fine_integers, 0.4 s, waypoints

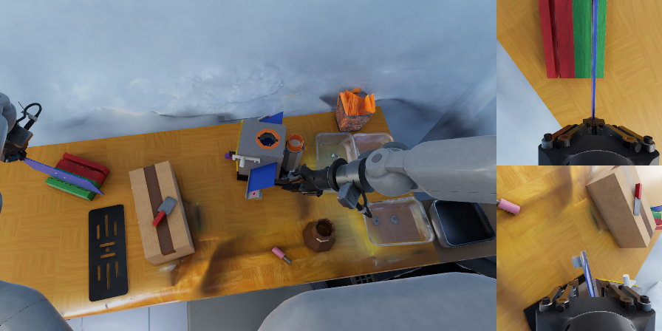R 441 -101 160, 29 61 -74, 41 62 67, 29. L 627 621 132, 15 29 -95, -89 46 0, 3. Camera 103 34 990, 44 -6 -90, -13 -99 0
44143,-10071,15956,7602,27138,10777,2897,62656,62108,13185,-14766,24365,2445,277

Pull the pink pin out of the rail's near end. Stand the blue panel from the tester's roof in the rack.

46515,-11018,16198,4225,27456,11366,3038,62712,61928,13118,-14738,24409,2421,0
